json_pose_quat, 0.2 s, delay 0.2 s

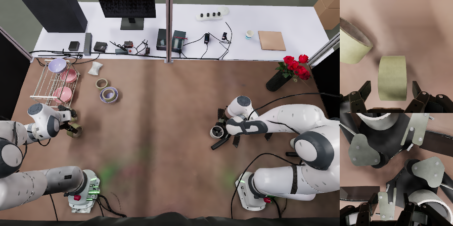R 403 -386 53, 1 0 -100, -99 10 -1, 52. L 323 660 81, 0 1 -100, -43 -90 -1, 78. Camera 3 3 1182, 38 -1 -92, 1 -100 1
{"right": {"position": [0.403, -0.386, 0.053], "rotation": [0.004, -0.671, 0.742, -0.001], "gripper": 0.052}, "left": {"position": [0.323, 0.660, 0.081], "rotation": [0.007, -0.975, 0.220, 0.002], "gripper": 0.078}}

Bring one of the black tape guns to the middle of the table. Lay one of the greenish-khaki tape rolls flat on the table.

{"right": {"position": [0.408, -0.386, 0.051], "rotation": [0.000, -0.667, 0.745, 0.000], "gripper": 0.009}, "left": {"position": [0.328, 0.656, 0.083], "rotation": [-0.002, -0.976, 0.218, 0.000], "gripper": 0.034}}
